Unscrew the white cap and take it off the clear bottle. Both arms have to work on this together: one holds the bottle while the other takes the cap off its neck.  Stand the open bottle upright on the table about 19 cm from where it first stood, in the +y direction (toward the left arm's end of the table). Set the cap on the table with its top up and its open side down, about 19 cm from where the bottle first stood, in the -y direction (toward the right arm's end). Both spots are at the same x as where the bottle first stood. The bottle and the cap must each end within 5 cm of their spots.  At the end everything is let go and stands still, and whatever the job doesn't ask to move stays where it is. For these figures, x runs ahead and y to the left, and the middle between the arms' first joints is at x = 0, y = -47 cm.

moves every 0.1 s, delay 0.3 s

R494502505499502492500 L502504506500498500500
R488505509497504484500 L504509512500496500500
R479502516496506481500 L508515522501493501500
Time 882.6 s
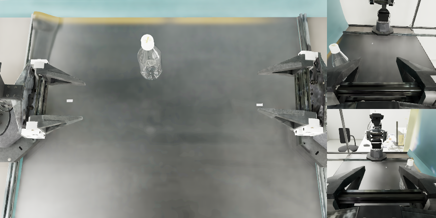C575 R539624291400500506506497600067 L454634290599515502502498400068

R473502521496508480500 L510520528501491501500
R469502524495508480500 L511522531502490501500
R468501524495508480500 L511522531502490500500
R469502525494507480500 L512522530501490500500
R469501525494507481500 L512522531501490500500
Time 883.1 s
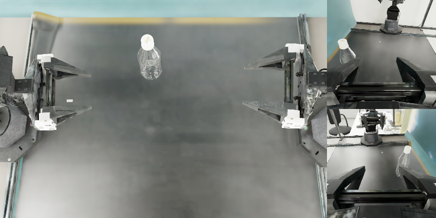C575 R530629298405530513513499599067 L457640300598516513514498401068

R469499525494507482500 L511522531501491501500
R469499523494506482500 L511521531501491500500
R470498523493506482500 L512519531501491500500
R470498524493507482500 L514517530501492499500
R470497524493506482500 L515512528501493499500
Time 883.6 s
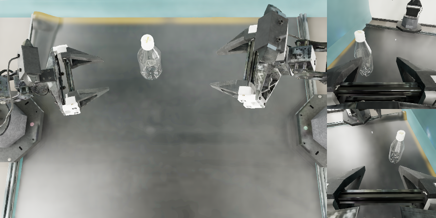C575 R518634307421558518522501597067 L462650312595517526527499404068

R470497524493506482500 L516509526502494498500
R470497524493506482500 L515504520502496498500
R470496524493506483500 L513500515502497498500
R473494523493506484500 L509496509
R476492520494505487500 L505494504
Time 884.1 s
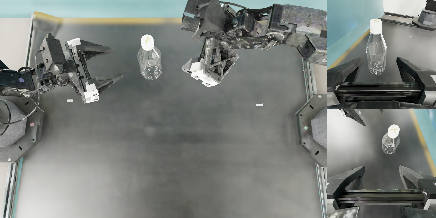C575 R505639317446583516531502595067 L467660324591520536537499407068

R481490516496504490500 L504492502
R485488513497504492500 L503492502
R488487511497503493500 L503492502
R491486509497503494500 L503492502
R493485508498503496500 L502493502
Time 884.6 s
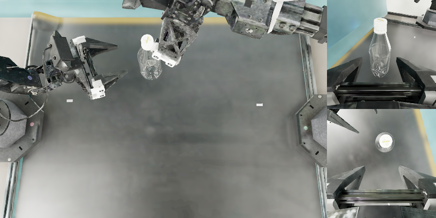C575 R495643326471595510538501593067 L468662326590520538539499408068

R494484506499503498500 L502495501
R496484504 L501497500
R497483504499502498500 L500497500
R496483505498502494500 L500498499
R497484506497503491500
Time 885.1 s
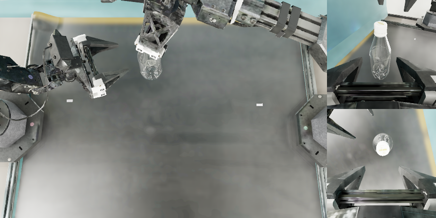C575 R490645329484599506541501591067 L469660327591518538539500408068

R499483504498502495500
R501482502
R502479501501501503500
R502480501501501504500
R502480501501501504500
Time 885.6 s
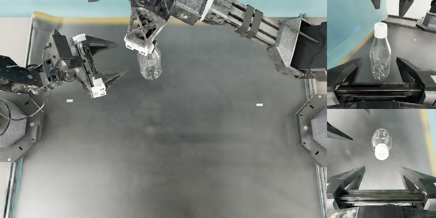C575 R488646330497600502542499591067 L469660327591517539539500408068

R502481501501501504500
R502484501501501503500
R502487500
R501489499
R501492499
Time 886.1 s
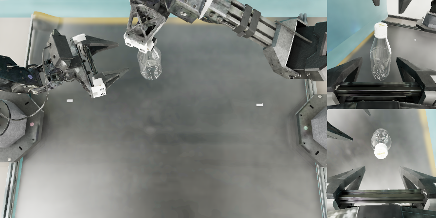C575 R488644331497600502543500590067 L469660327591517539539500408068

R501494500
R500496500
hold
hold
R500504500
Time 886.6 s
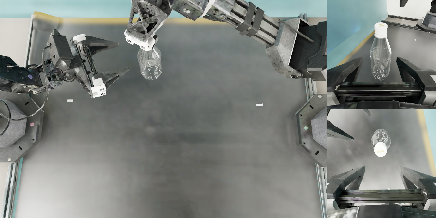C575 R489641331495600503543500590067 L469660327591517539539500408068

R500504500
R500504500
R500502500
hold
R500502500
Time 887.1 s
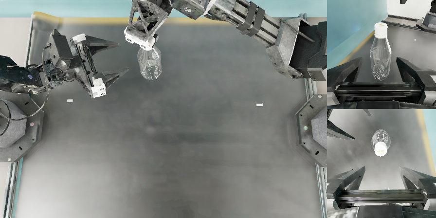C575 R489641331494600503543500590067 L469660327591517539539500408068

R500502500
hold
R495506501500499501500 L511504504
R491511503501498502500 L522509508
R489516504 L533511511
R490518503 L535510512
R492517502 L528505509
R494516501 L523504508
R495514501500498499500 L521503508500501499500
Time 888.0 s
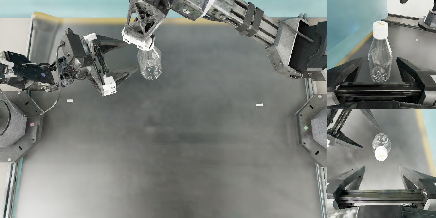C575 R486643332492600504543500590067 L478664330590518538539500408068

R497514500 L519502508
R498512500499499498500 L515500507
R499514499499499497492 L511499506
R499513500499499497492 L509499506
R499512500499499497484 L508499505
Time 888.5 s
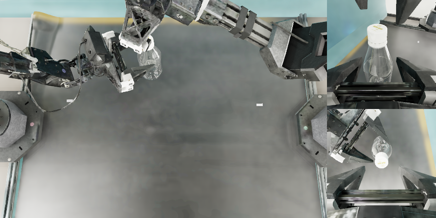C575 R484648332493600503542500591067 L486666332591518537538500407068

R499511500499499497487 L507499505
R499509500500499498493 L505498504
R498509500 L503497504
R498509499499499499500 L501497504
R499506499 L501498503
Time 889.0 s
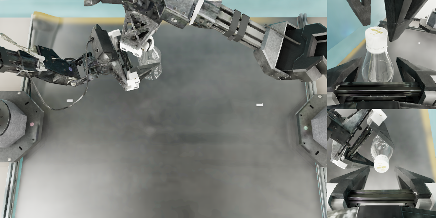C575 R485653332497600502542500591048 L489667333591518537538500407068

R500505499 L501498503
R499502500 L501498503500500500492
R499502500 L501498503500500500492
R499502500 L500498503500499499484
L500498502500499499484
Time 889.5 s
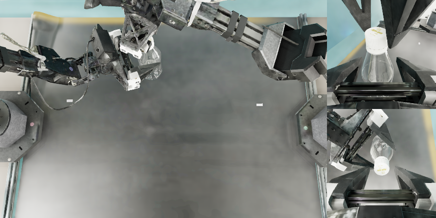C575 R485654332498600501542500591048 L489667333591518537538500407065

L500499501500500500484
L500499500500500500484
L500499500500500500484
L500499500500500500484
L500499500500500500492
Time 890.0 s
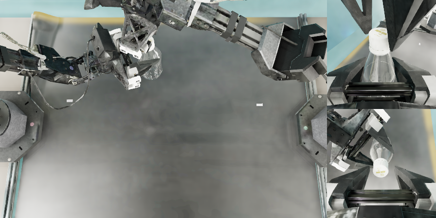C575 R484655332498600501542500591048 L489667334591518537538500407049

L500499500500500500492
L500498500500500500492
hold
L500498500
L500498500
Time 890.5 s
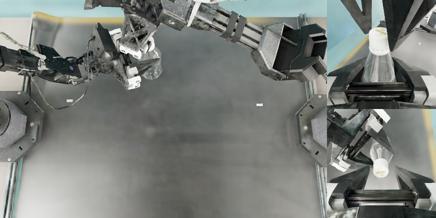C575 R484655332498600501542500591048 L489667334591518537538500407048

hold
R502501498500500498492
R503500496500500498492
R503501497500500498460
R502501498500500499460
R502500498500500499472
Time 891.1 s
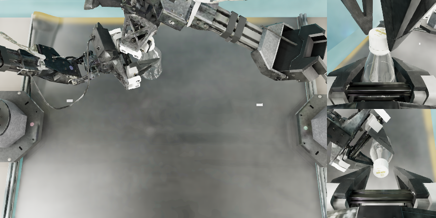C575 R484655332499600501542500591043 L489666334591518537538500407048

R502500498499500499472
R502500498499500499473
R502500498500476499490
R502500499500453499490
R502501498500441499490
R502501498500439499490
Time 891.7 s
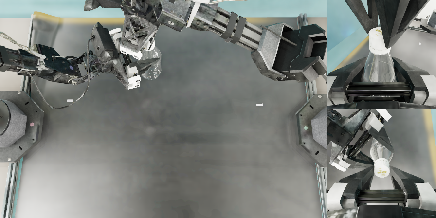C575 R485655332499600501533499594029 L489666334591518537538500408048

R502500498500438499490
R501500498500438499490
R501500498500438499490
R502501498500438499490
R502496498500462500490
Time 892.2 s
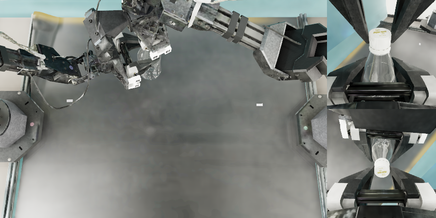C575 R485655332499600500437499578029 L489666334591518537538500408047

R502492498500486501490
R501486498501497503490
R501480499501499504490
R501482498501499503490
R501487499
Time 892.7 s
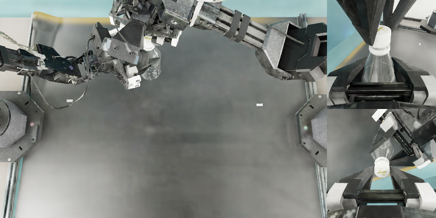C575 R485654332498600501407498536029 L489666334591518537538500408047

R501489499
R500490499
R500490499
R500490499
R500492499
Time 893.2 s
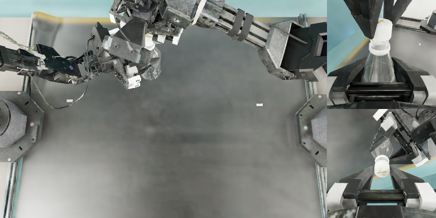C575 R485652332497600502406497535029 L489666334591518537538500408047

R500494499
R500497499
hold
hold
hold
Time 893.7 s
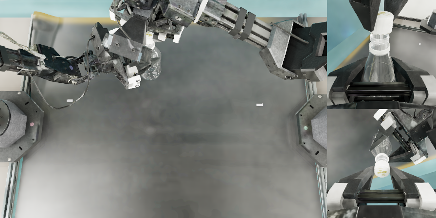C575 R485649332496600502406495535029 L489666334591518537538500408047

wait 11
R512496499500501500490
R525491500500503500490
R535492501500503501490
R540498503500503500490
R542504505500504499490
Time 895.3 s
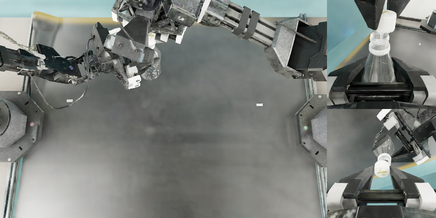C575 R488649331496600502406496535029 L489666334591518537538500408047

R542512505499503499490 L492494501500499500490
R540517504499503499490 L485488501
R539521504499503499490 L479483501500498500490
R524516503 L484489502
R522521503 L478494502500497500490
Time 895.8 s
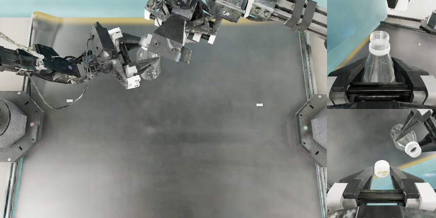C575 R505648331496600502408496538029 L488665334591518537538500408046

R525528502499502498490 L469497502500496500490
R529532503499503498490 L462495503500495500490
R528536504499504498490 L459496504500494500490
R525539503499503498490 L459498503500494500490
R523542503499503498490 L458500503500494501490
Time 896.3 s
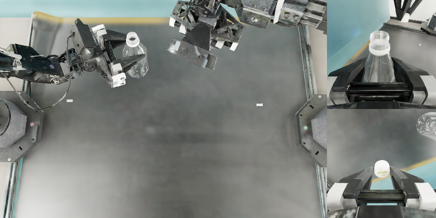C575 R517656331496600501408496540029 L479660334590517541541500409046

R515529503 L472502502499496501490
R512530503 L473503502499496501490
R512537502499502498490 L468506501499495501490
R514545502499503498490 L462506502499493502490
R511534502499503498490 L474506501499495502490
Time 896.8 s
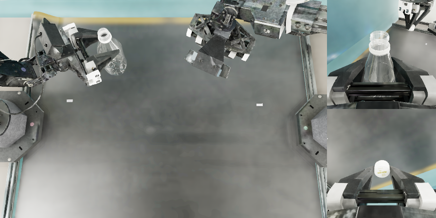C575 R527669331497600501410497543029 L463657335587516547548500412046

R508537501499502497490 L476507501499495502490
R508544501498503496490 L473510502499494502490
R509549501498503496490 L470510503499494502490
R508539501498503496490 L477509502499495502490
R507534501498503497490 L484513501499497502490
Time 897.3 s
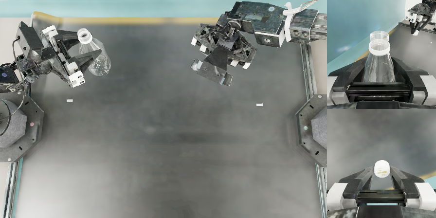C575 R530680331496600502410495544029 L451657335583516553554500416046

R506533501498503497490 L488517500499498502490
R506532501498503497490 L489517500499498502490
R507530501498503496490 L491517500498498502490
R506526500498503496490 L492515500498498502490
R506522500498502496490 L493513500498498502490
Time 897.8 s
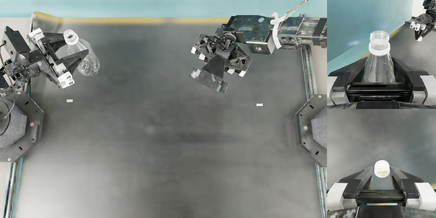C575 R531692332496600502411496545029 L443659336580515558559501419046

R506520500498503497490 L495512500
R506520499498503497490 L496514500
R506521500498503496490 L497515500
R507521500498503496490 L497514500
R506519500498503496490 L496513500
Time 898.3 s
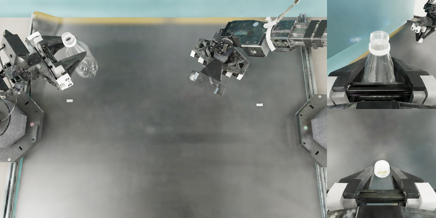C575 R531698332497600501412496547029 L441662336579515559560500420046

R506516500499502497490 L496511500
R506513500499502497490 L497509499
R506512500499501497490 L497508499
R506512499498501496490 L497508499
R506512499498501496490 L497508499
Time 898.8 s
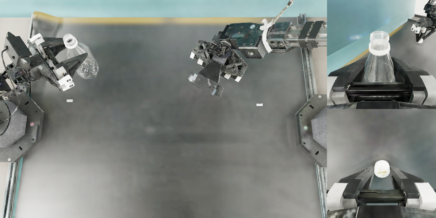C575 R531701332497600501413497549029 L441664336579515560560500420046

R505508500 L498506499
R503504501 L498504499
R501502501
R501502500
R501502500
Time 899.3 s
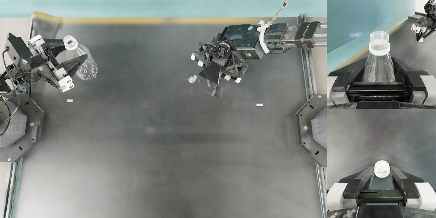C575 R532703332499600500413499549029 L441666336578517560561500420046

R501501500500501500519 L500501500500500500523
R501501500500500500519 L500501500500500500523
R501501500500500500515 L500500500500500500515
hold
hold
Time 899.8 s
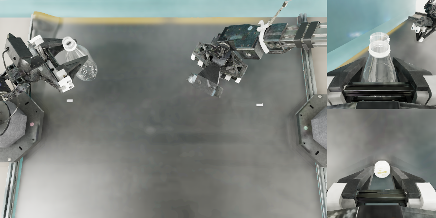C575 R532703332500600500413500550037 L441666336578517560561500420059

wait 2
R501492500 L494494495499500502500
R501483500 L487489490498500503500
R500470500 L480485485497500504500
R496458501 L477483482496500505500
R493454502502499503500 L476483482496500505500
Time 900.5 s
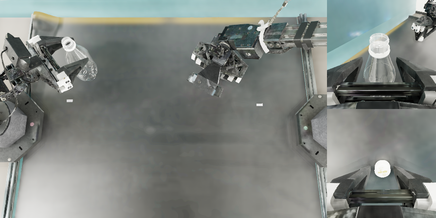C575 R533703332501600499413501550045 L439665335578519560561500421067

R492454503502499503500 L476484483496500505500
R493467502502499503500 L485490490497500504500
R492479502501500503500 L495493496
R492487502502500503500 L502491500
R493490502502500503500 L504490501
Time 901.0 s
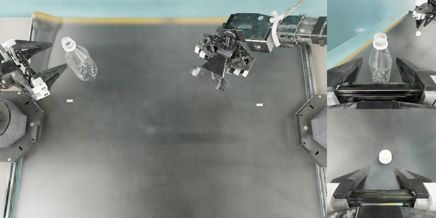C575 R535690331503600499413503550046 L429658327576526560562501421067

R492490503502500504500 L504489501
R492490502501499504500 L503493501
R494492501501499503500 L502497500
R495495501
R498497500
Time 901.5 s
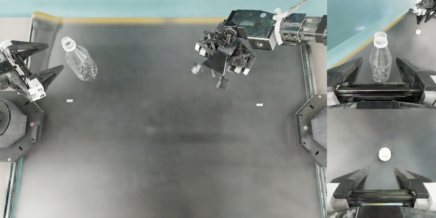C575 R534688332502600499414502550046 L428657327576527559562501421067

hold
hold
hold
hold
hold
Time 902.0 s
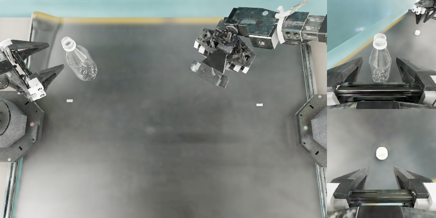C575 R533686332500600500414500550046 L428656326576527559561501421067

hold
hold
hold
hold
hold
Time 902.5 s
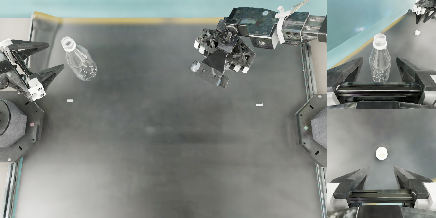C575 R533686332500600500413500550046 L428656327576527559561500421067

hold
hold
hold
hold
hold
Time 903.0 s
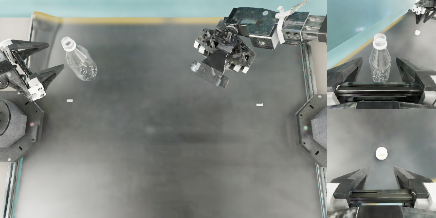C575 R533686332500600500413500550046 L428656327576527559561500421067

done
